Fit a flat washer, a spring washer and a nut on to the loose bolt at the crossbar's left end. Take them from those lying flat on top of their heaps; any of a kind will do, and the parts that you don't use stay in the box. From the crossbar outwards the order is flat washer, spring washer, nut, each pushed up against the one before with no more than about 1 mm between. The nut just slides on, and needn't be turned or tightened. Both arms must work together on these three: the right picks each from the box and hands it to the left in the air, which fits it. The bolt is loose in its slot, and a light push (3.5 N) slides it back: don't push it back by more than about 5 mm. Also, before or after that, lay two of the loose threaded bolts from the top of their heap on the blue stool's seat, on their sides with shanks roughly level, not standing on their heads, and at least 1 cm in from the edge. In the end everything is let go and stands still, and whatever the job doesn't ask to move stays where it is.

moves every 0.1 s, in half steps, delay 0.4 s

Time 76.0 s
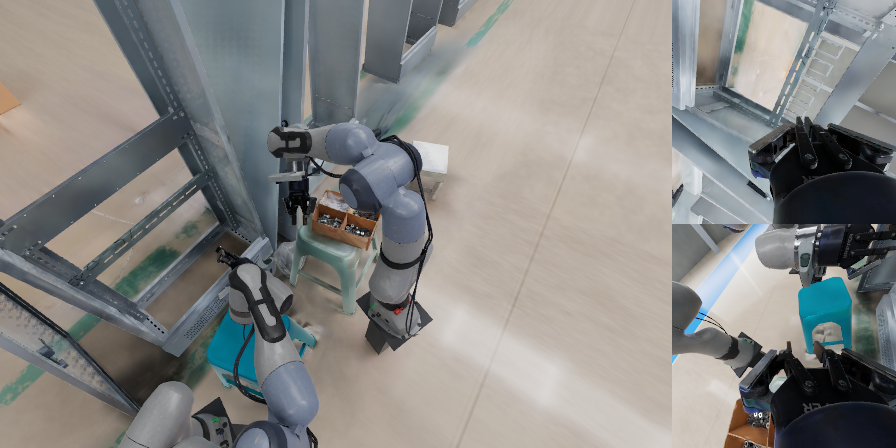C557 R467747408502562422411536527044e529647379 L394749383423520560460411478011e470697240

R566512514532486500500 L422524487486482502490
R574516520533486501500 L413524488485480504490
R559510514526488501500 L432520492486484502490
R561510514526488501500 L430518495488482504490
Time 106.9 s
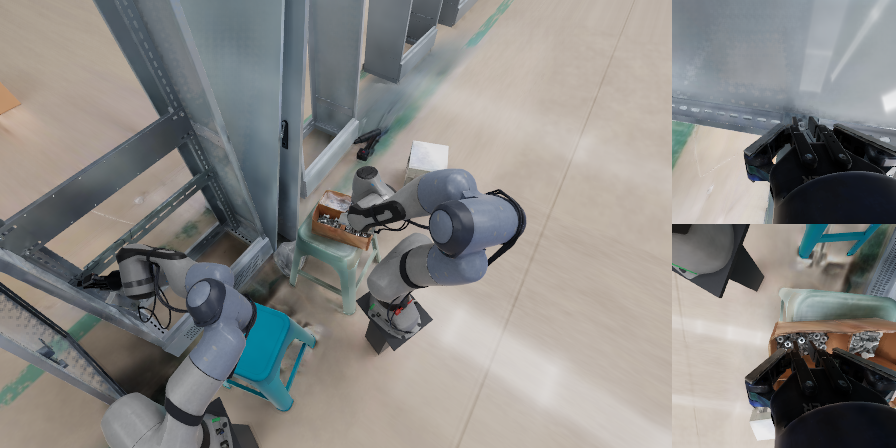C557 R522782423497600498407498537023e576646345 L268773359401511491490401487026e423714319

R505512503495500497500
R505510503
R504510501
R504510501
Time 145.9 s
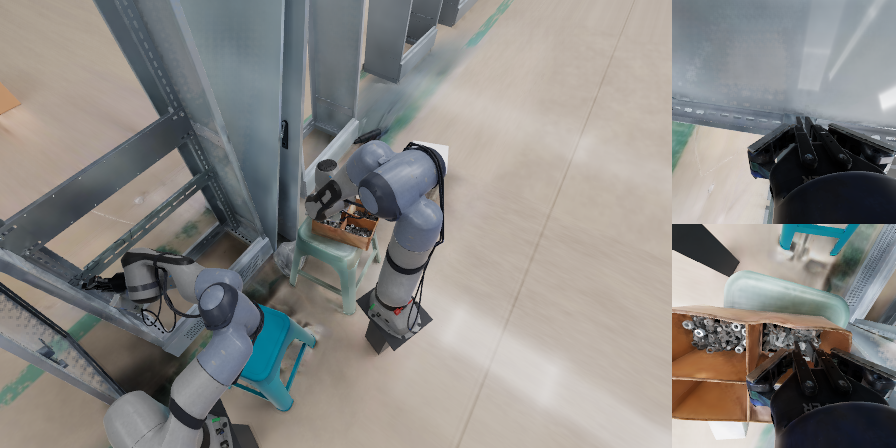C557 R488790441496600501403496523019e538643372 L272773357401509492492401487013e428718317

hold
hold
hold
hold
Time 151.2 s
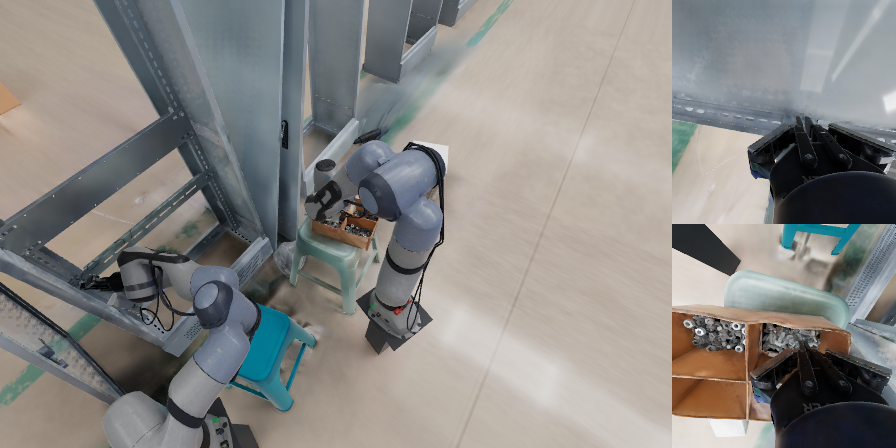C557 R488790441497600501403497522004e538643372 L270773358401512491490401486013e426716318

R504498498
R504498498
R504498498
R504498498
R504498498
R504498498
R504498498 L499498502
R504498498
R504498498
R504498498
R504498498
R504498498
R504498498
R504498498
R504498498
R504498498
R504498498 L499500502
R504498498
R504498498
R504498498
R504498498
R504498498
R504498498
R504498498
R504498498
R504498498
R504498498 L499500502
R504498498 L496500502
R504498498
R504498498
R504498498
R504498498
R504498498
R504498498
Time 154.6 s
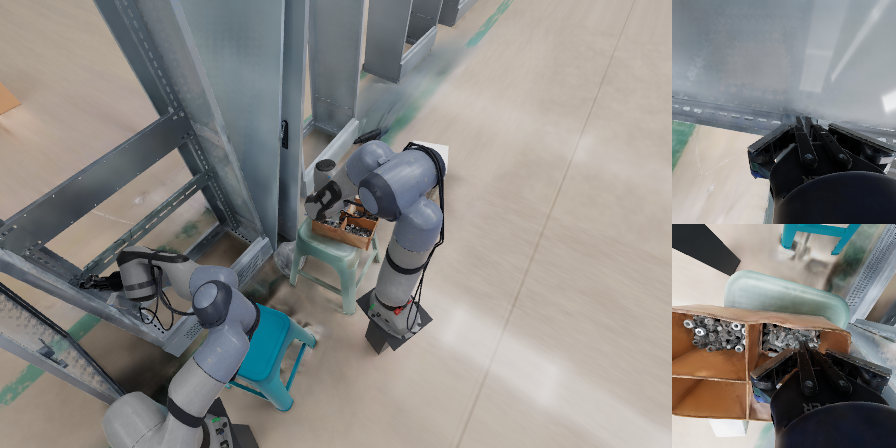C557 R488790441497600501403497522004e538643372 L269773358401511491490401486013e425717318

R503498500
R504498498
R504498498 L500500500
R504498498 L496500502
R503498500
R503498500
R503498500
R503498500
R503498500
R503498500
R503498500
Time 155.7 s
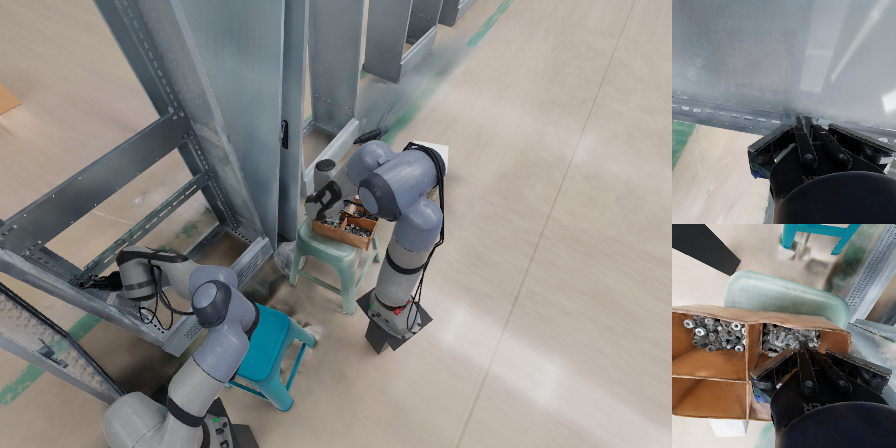C557 R488790441497600501403497522004e538643372 L269773358401511491490401486013e425717319

R503498500
R503498500
R503498500 L496500502
R503498500
R503498500
R503498500
R503498500
R503498500
R503498500
R503498500
R503498500
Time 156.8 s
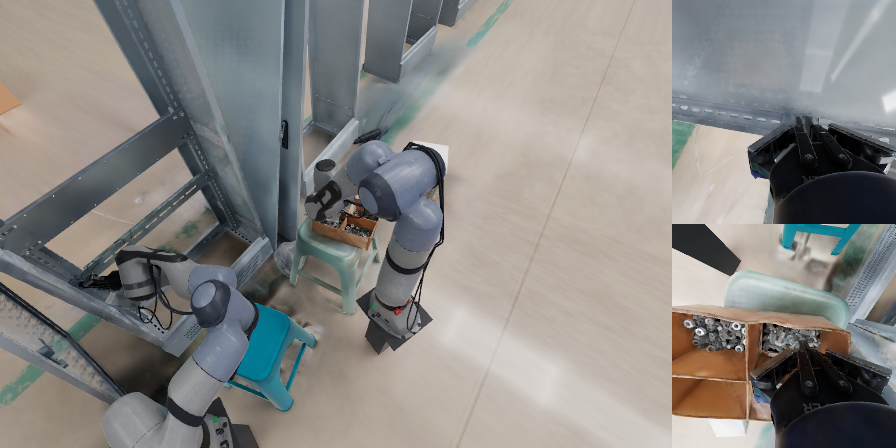C557 R488790441497600501403497522004e538643372 L268773359401511491490401486013e424717319

R503498500 L499500502
R503498500 L498500503
R503498500
R503498500
R503498500
R503498500
R503498500
R503498500
R503498500
R503498500
R503498500 L499500502
R503498500 L496500502
R503498500 L496500502
R503498500 L498500503
R503498500
R503498500
R503498500
R503498500
R503498500
R503498500
R503498500
R503498500
R503498500
R503498500 L495500504
R503498500 L494500505
R503498500 L494500505
R503498500 L494500505
R503498500 L494500505
R503498500 L494500505
R503498500 L494500505
R503498500 L494500505
R503498500 L494500505
R503498500 L494500505
R503498500 L496500502
R503498500 L499500502
R503498500
R503498500
R503498500 L499500502500500500514
R503498500 L499500502500500500514
R503498500 L499500502500500500514
R503498500 L498500499500500500506
R503498500 L500500493
R503498500 L502500490
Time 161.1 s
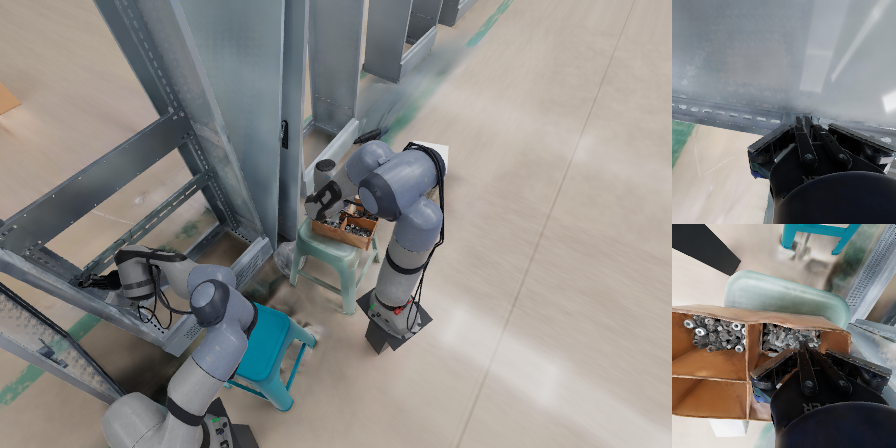C557 R488790441497600501403497522004e538643372 L268773359401511491490401486020e424717319

R503498500 L504500491
R503498500 L504500491
R503498500 L504500491
R503498500 L504500491
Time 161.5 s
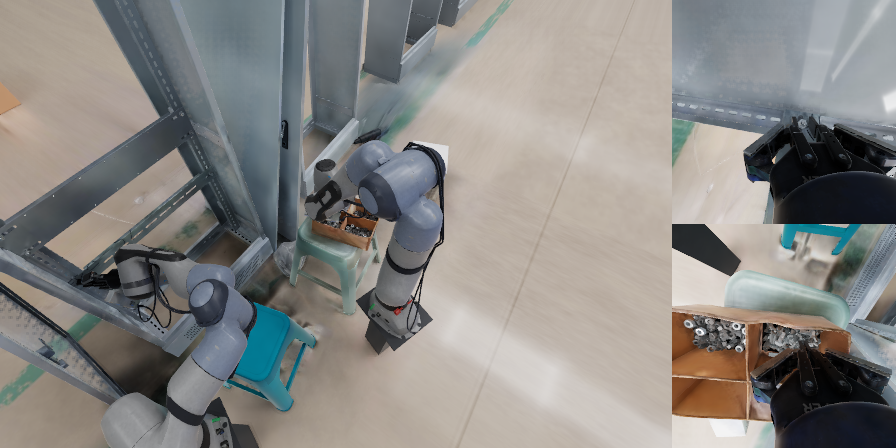C557 R488790441497600501403497522004e538643372 L267773360401512491490402486027e423717319

R503498500 L504500491
R503498500 L504500491
R503498500 L504500491
R503498500 L506500492
R503498500 L505500493
R503498500 L505500496
R503498500 L505500496
R503498500 L505500496
R503498500 L505500496
R503498500 L507500497
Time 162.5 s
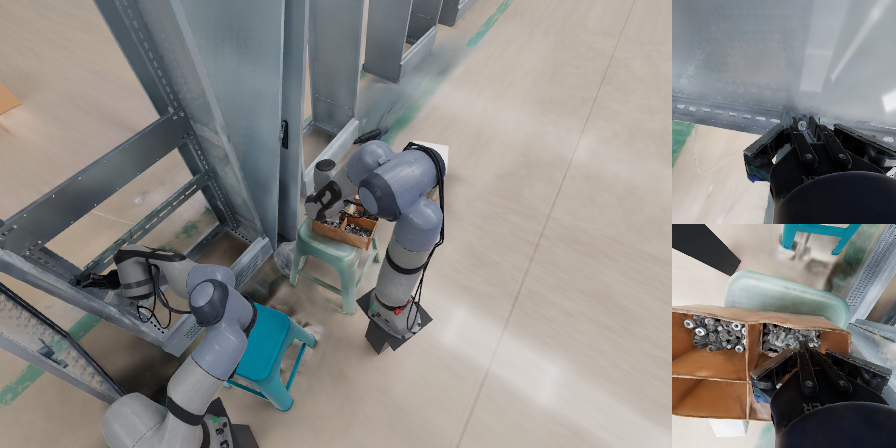C557 R488790441497600501403497522004e538643372 L267773360401511491490401486027e423717319

R503498500 L507500497
R503498500 L507500497
R503498500 L507500497
R503498500 L507500497
R503498500 L506500499
R503498500
R503498500
R503498500
R503498500
R503498500
R503486500 L509500491
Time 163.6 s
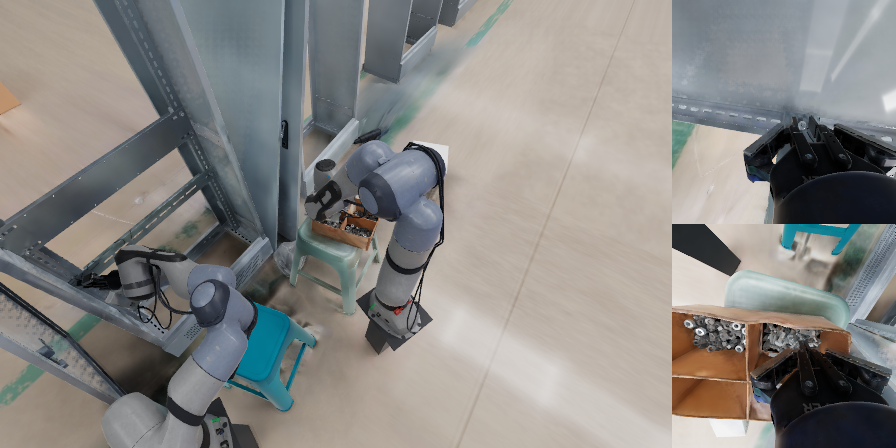C557 R488790441497600501403497522004e538643372 L268773360401511491490401487027e424717319

R504474498 L519500487
R506444499 L546496486
R502416501 L570494490
R493404503501500508497 L574492495
R486398502502500511497 L574490503
R486406500502500511497 L565490504506496499500
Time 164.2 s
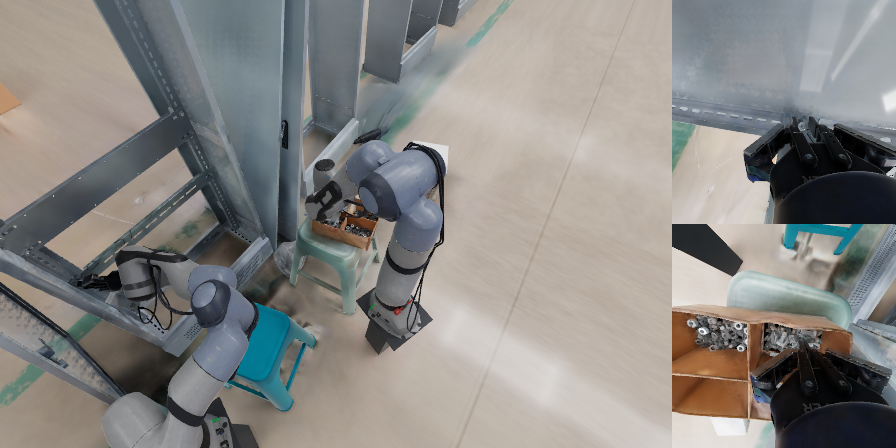C557 R490789440500600500402500522004e540643371 L269773358401511491490401487027e426717318

R487418498502500511497 L554492506505494496500
R487430498503500509497 L544496504503494495500
R487442501504500508497 L535498502503494495500
R487450501503500507497 L529500501502494494500
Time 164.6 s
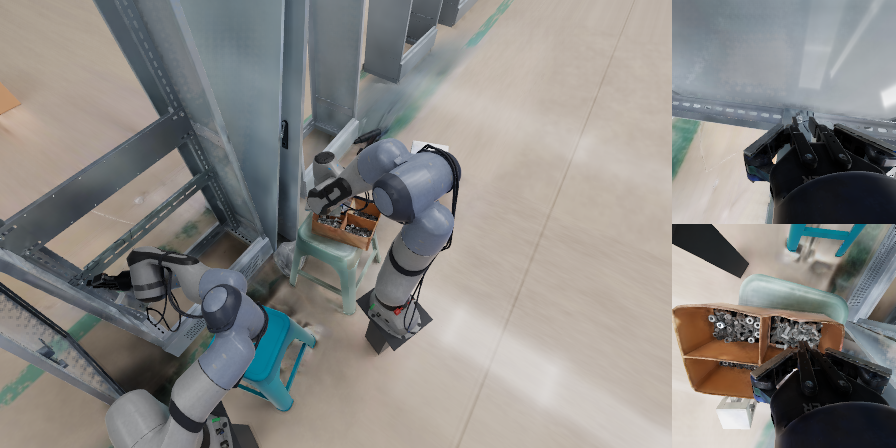C557 R491779440500600499402501522004e548642368 L280772360401509494492401488027e433716314

R486460502503500507497 L521502498501494496500
R486460502503500507497 L519502497499494494500
R486460502503500507497 L521500498498494496500
R486458502503500507497 L523500499498494496500
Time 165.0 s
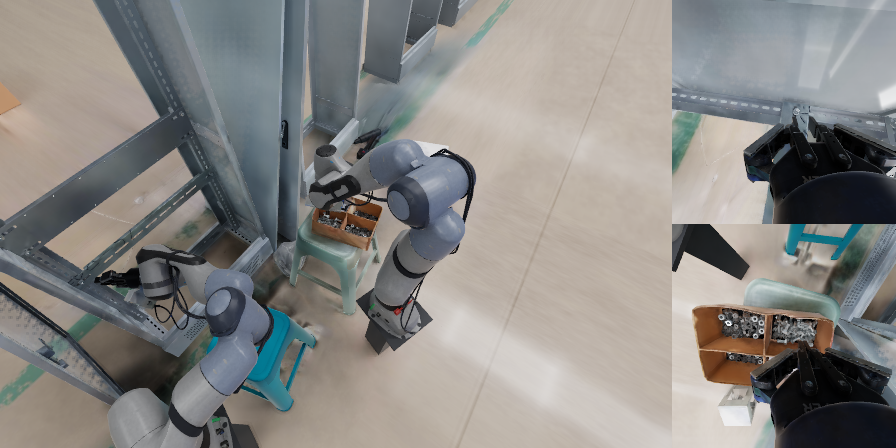C557 R491773440499600500403499522004e554642365 L285771362401509494492401486027e437713312

R484456501503498507497 L526498501498494496500
R484460501503498507497 L522498500499494494500
R484464501504498508497 L517500500499494494500
R487470501504500508497 L511500498499494494500
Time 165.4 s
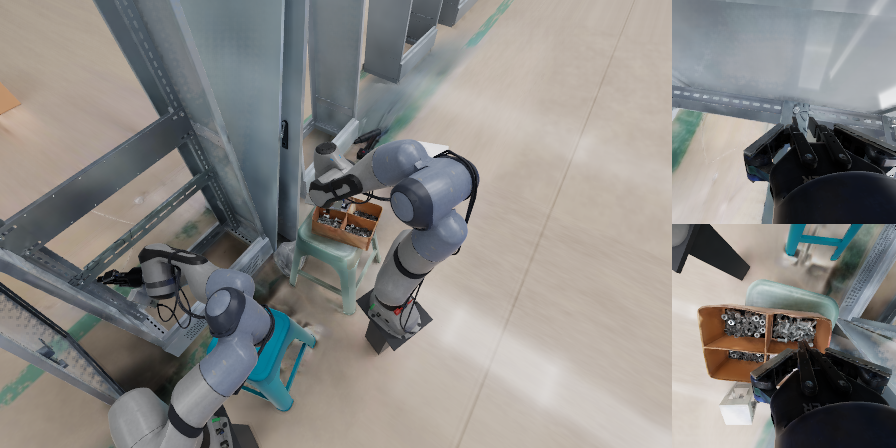C557 R491771440500600499403500523004e556642364 L287771362401509494492401486027e437712311

R487474501503500507497 L508502496498494496500
R488476499503500507497 L506502495498496496500
R486476500503500507497 L506502495498496496500
R486476500503500507497 L505502496498496496500
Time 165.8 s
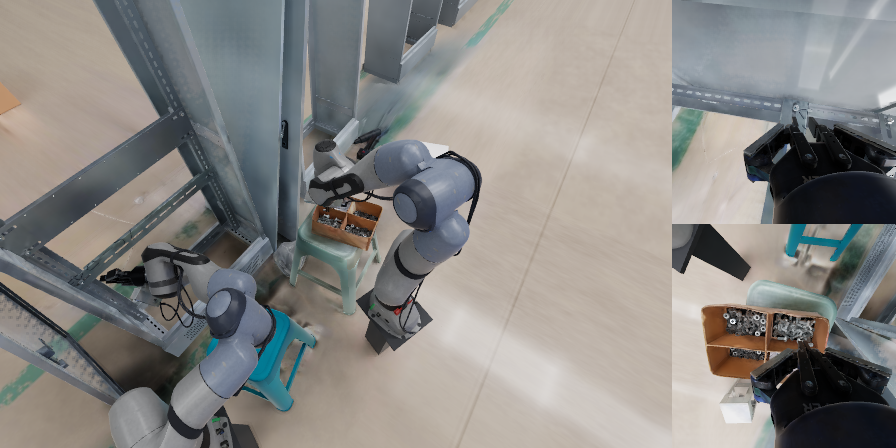C557 R491769440500600500402500522004e557642363 L289770363401509493492401485027e438711311

R486476500503498507497 L507502497498496496500
R486476500503498507497 L507500497498496496500
R486476500503498507497 L507500497498496496500
R486476500503498507497 L507500497498496496500
R486476500503498507497 L507500497498496496500
R486476500503498507497 L507500497498496496500
R487478501503500507497 L507502497498496496500
R491484499501500506497 L506502499
R496492499
R497498498
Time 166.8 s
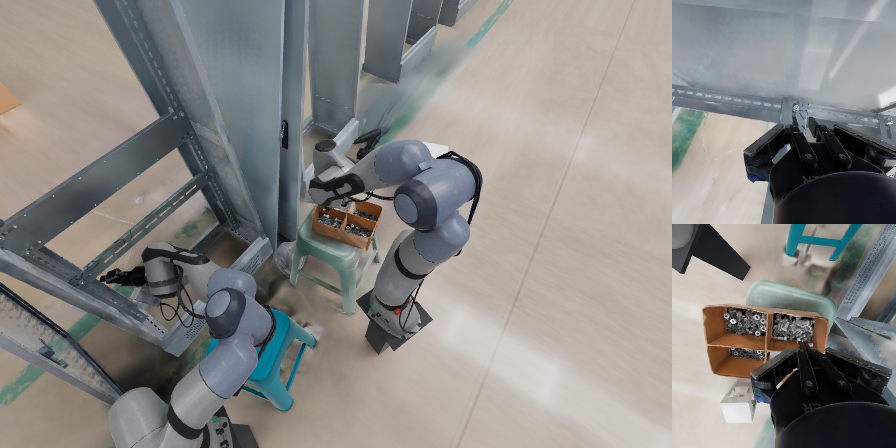C557 R490768440499600500403499522004e558642363 L289770363401510493492401486027e438710310

hold
hold
hold
hold
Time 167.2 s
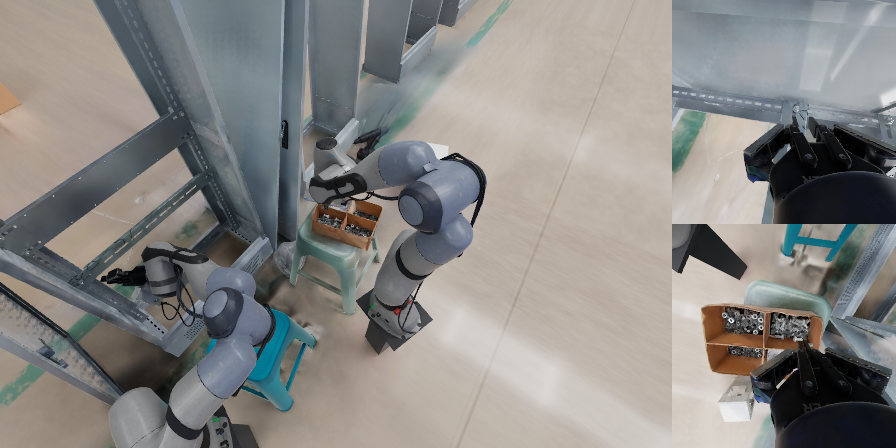C557 R489765441497600501403497522004e559642362 L290770363401511491490401486027e438708310

hold
hold
hold
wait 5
R491502484 L513496502502500497500
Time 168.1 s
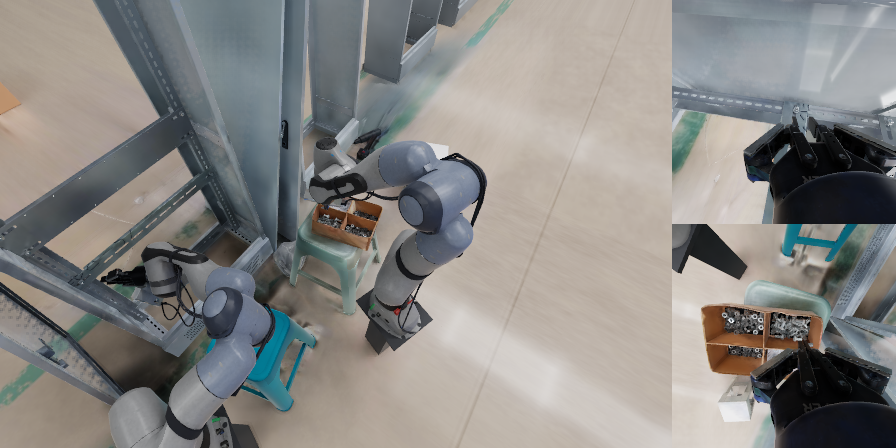C557 R489765441497600501403497522004e559642362 L290770362401511491490401486027e438707310

R485500470 L528492502505500493500
R473498444 L556484497508500486500
R463494423 L579474492512502479500
R456490409 L597464480514500476500
R457488401 L600456465517500473500
R458486403 L595454454516500470500
R461486402 L587456449516498467500
R462492405 L575458445517498465500
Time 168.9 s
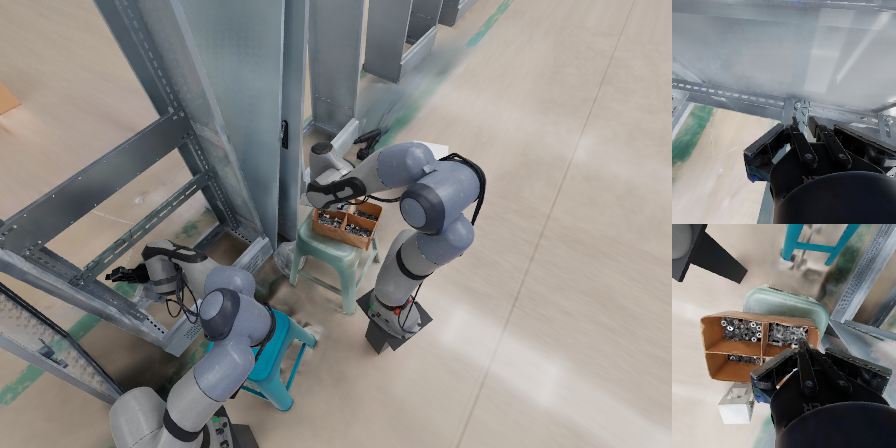C557 R485766433498600500402498522004e560642360 L297768365402518493483403481027e440699306

R460498404 L566460444518500464500
R460502404 L562460443518500464500
R460510404 L561462445518500464500
R458516407 L562466450518502464500e475400378
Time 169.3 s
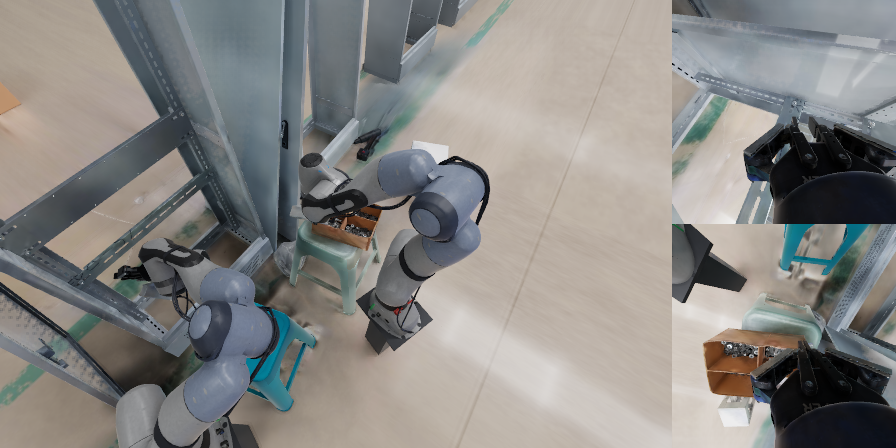C557 R478765419498600501402498522004e563642358 L309760361405532495471408473027e443683294

R456522409 L564466454518502464500e472412376
R455526410 L563466456517504465500
R454532412 L563462459518504467500
R453536414 L563462459517502468500
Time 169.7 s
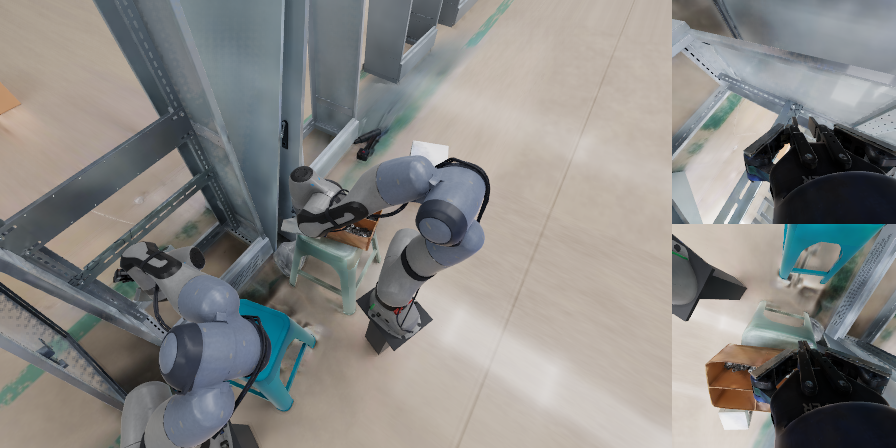C557 R472766406499600501402499521004e564642356 L316752354411546498457417465027e441667278

R452540415 L562460460519502469500
R451546417 L562458463519502469500
R450548418 L561452465519502472500
R448550417 L558448465518502474500
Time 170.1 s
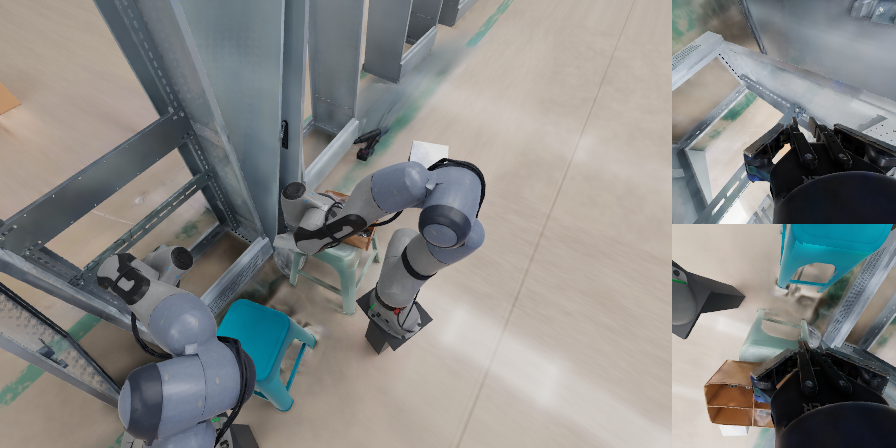C557 R466769392497600501402497521004e562642356 L324745348421561503444429458027e437656261

R448552417 L557442467520502475500
R445550418 L554436465520500478500
R441548417 L555428460522500479500
R439546416 L554422457523500482500
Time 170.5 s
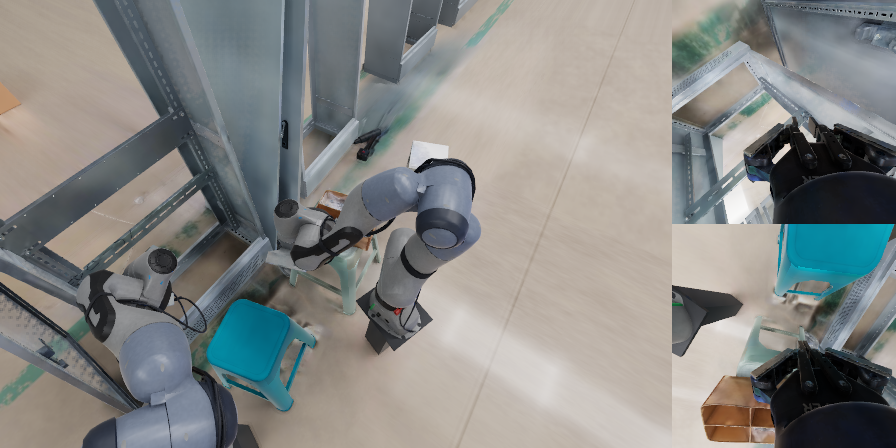C557 R461773380496600501402496521004e557641356 L332740343433574509432444453027e432651243

R437546415 L555420456523500482500
R436548414 L556422454524500480500
R437550412 L556424454524500480500
R437550412 L555426456525500478500
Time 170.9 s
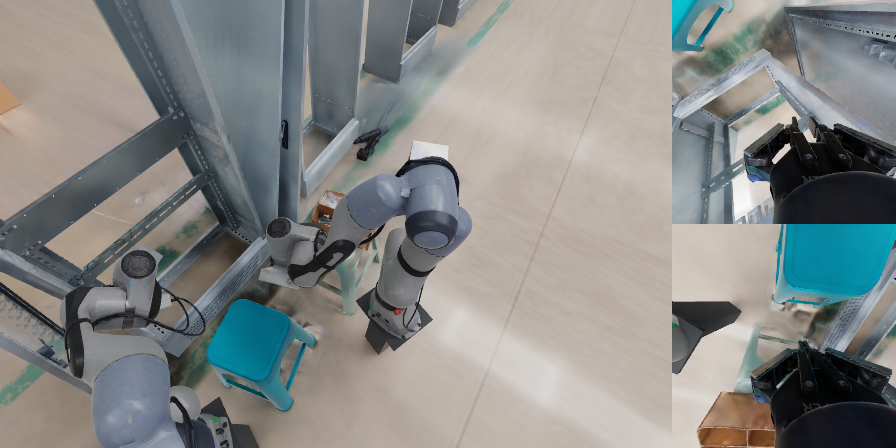C557 R455779368496600502402496521004e549641356 L339734339446583515424460449027e429651228

R438550410 L555426456525500478500
R438552410 L555428456523500477500
R438552410 L555428456523500477500
R440554414 L546438462521500483500
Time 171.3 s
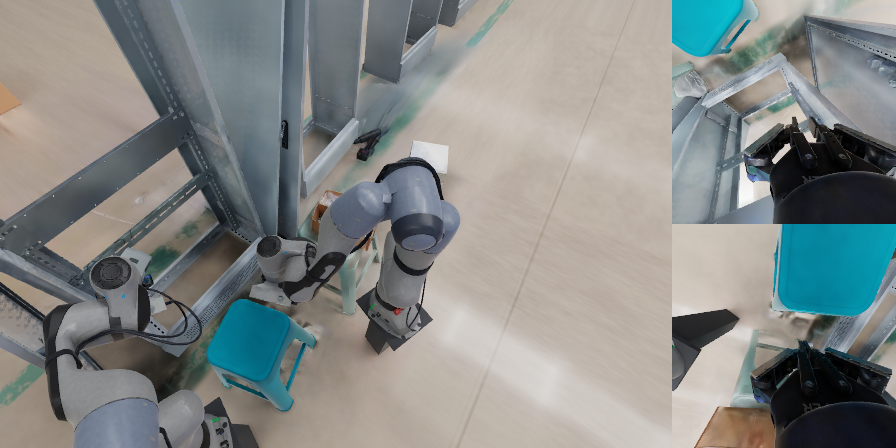C557 R449783355496600502402496521004e539642355 L347726334458588523420476446027e429656214

R443554424 L537448472518500488500
R450552436 L528460478515500493500
R457544450 L520470485511500495500
R464542460 L515478489508500499500
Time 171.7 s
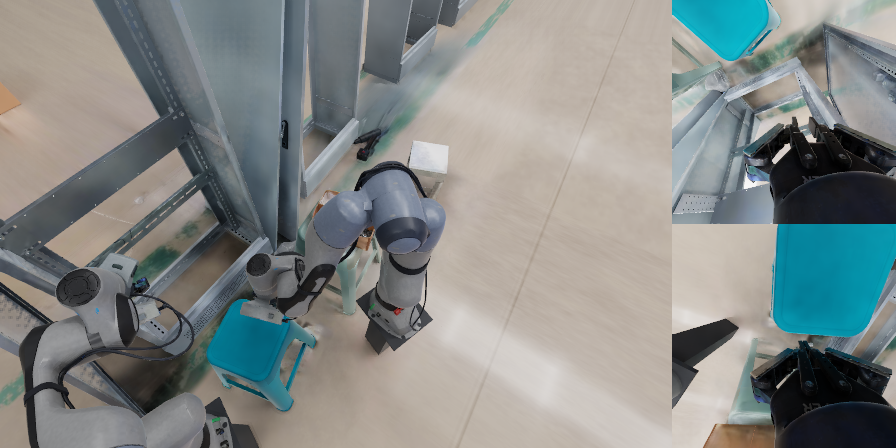C557 R442788343496600500403496523004e529644353 L354718329470590531418492444027e429661203

R469540468 L510480492507500500500
R473538472 L509482491507500500500
R476536476 L507482493507500500500
R477534477 L507482493506500502500
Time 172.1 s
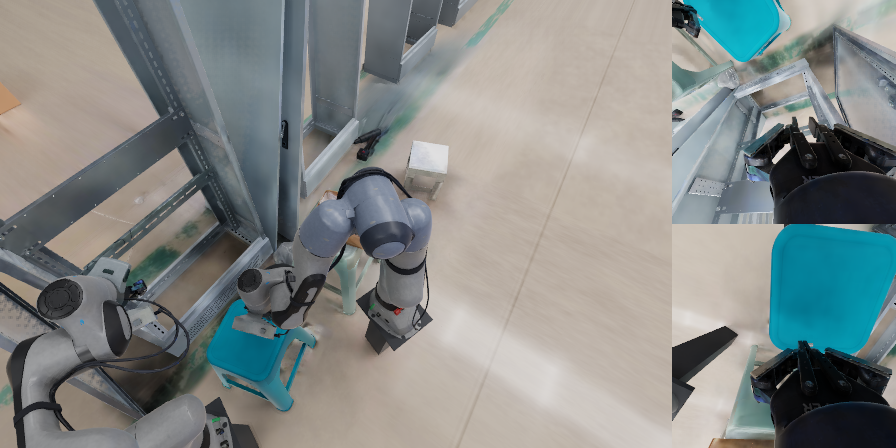C557 R438792335497600500403497523004e521646352 L356715327474590534417497444027e429665198

R478532480 L507482493506500502500
R479532481 L509482494506500502500
R479532481 L509482494506500502500
R481532482 L509482494506500502500
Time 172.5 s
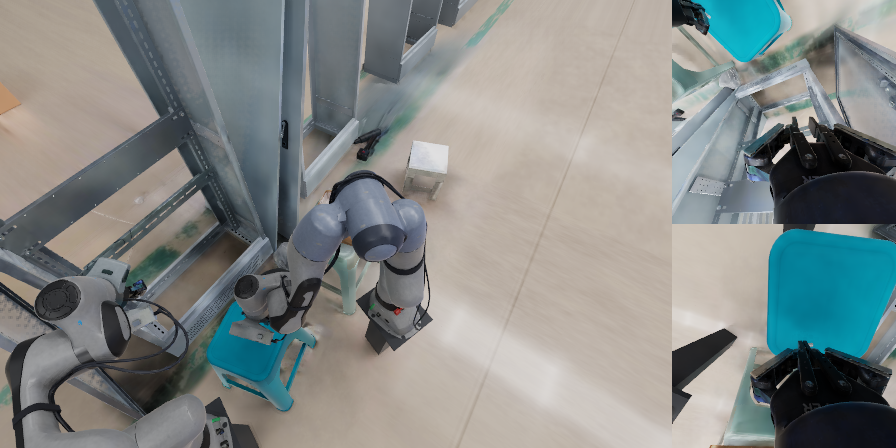C557 R436795332497600500403497523004e517648351 L356715327474590534417498444027e429665198

R483528486e464518506 L509482494506500502500
R484524489e468516507 L507482493506498502500
R484522491 L506486492
R485518494 L503494492
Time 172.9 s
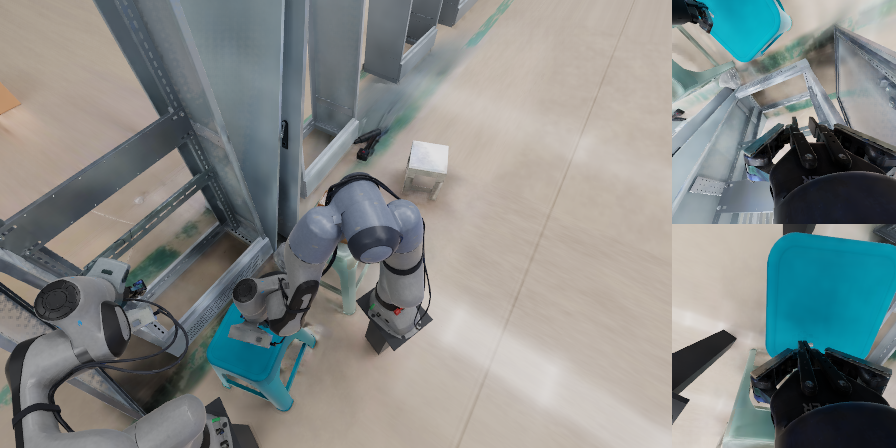C557 R435797330497600500403497523004e515649351 L357715327474590534417498444027e429665198

R485518497 L501500496
R485518497
R488518496
R488518496
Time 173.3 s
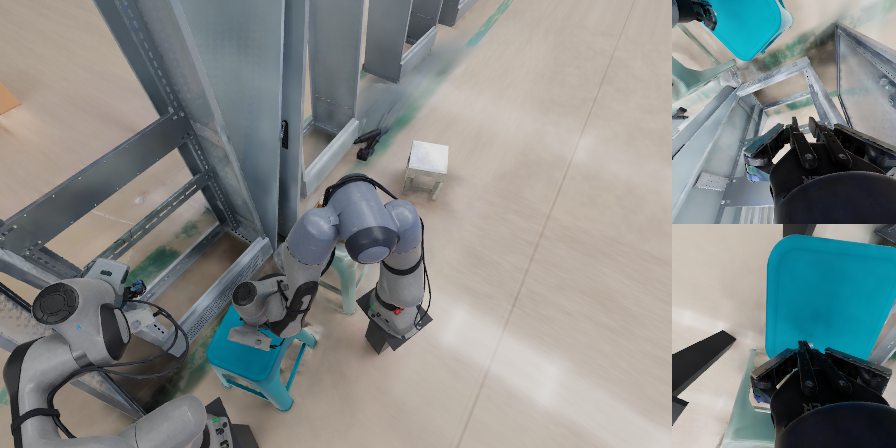C557 R435798329497600501403497523004e514649351 L357712326474589536417498445027e429667196

R488518496
R488518496
R488518496
R488518496
R491516496
R494510498
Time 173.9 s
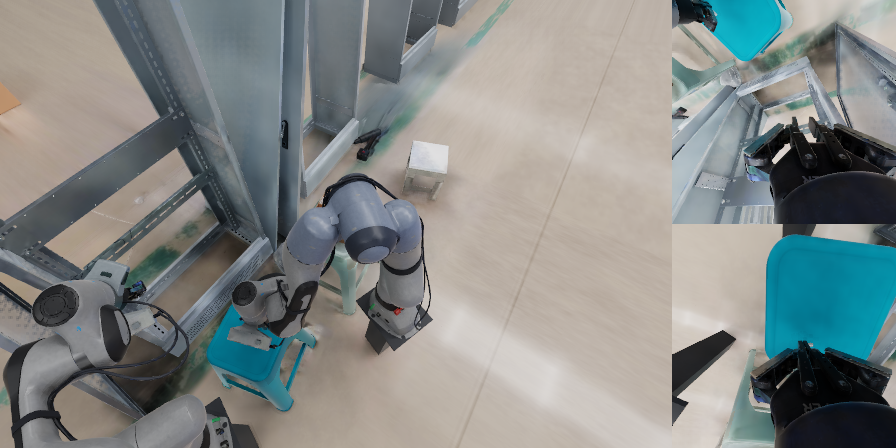C557 R435798329497600501403497522004e514649351 L358713326474589536417498445027e429667196

R497504498
hold
hold
hold
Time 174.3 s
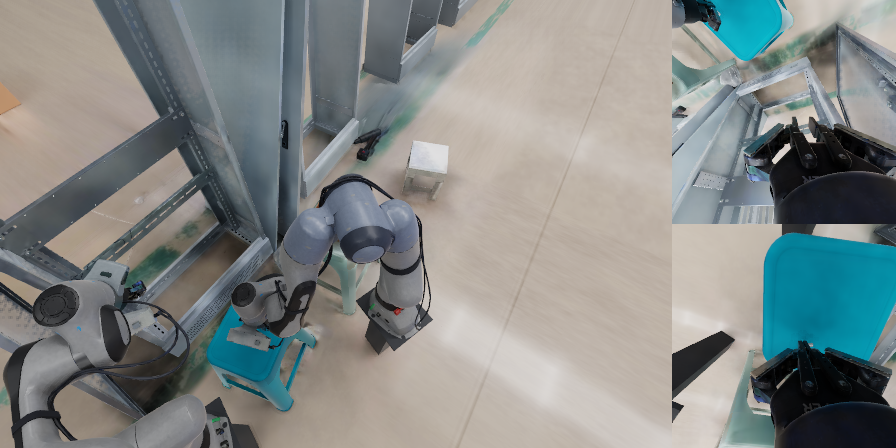C557 R433800329497600500403497522004e512650352 L358713326474589536417499444027e429667196

R500500500
R500504500
R500506500
R500510500
R500512500
R502514501
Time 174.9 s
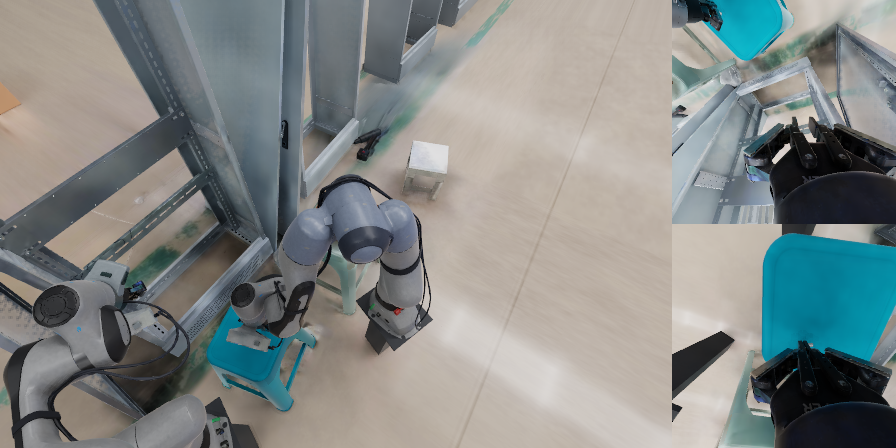C557 R433800329497600500403497522004e511651352 L358713326474589536418499443027e429667195

R500512503
R500510503
R498508503
R498508503
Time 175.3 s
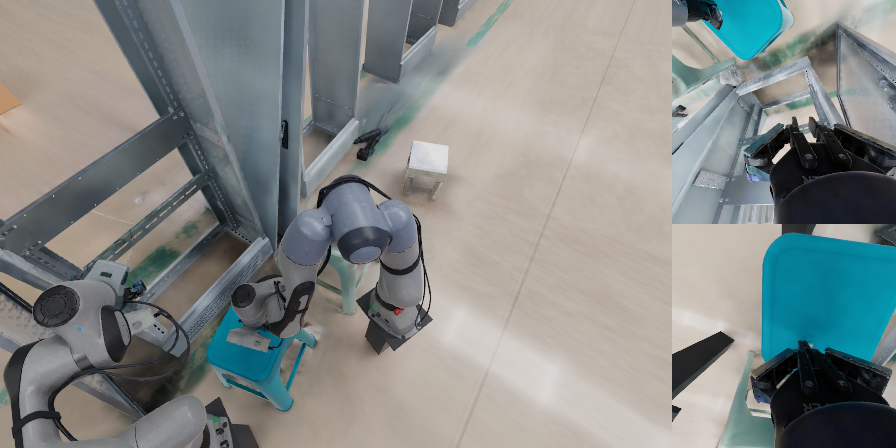C557 R433801328497600500403497522004e510651352 L358713326474589537418499443027e429667195

R498506503
R498506503
R499504504
R499502504
